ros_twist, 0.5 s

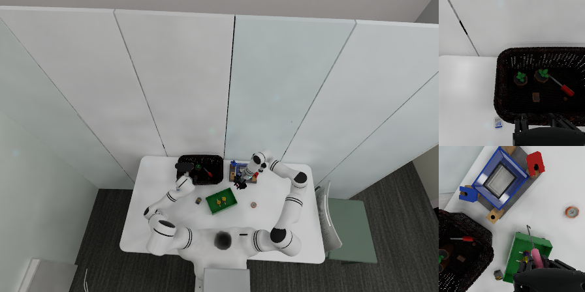R 344 -84 172, -10 28 -95, -75 -65 -11, 14. L 381 204 145, 43 6 -90, 5 -100 -4, 36. Camera -141 22 1462, 50 1 -86, 3 -100 1

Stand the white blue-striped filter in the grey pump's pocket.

right_twist: {linear: {x: 0.000, y: 0.000, z: 0.000}, angular: {x: 0.00, y: 0.00, z: 0.00}}
right_gripper: {position: 0.000}
left_twist: {linear: {x: -0.085, y: 0.063, z: -0.012}, angular: {x: 0.06, y: -0.60, z: 0.09}}
left_gripper: {position: 0.037}
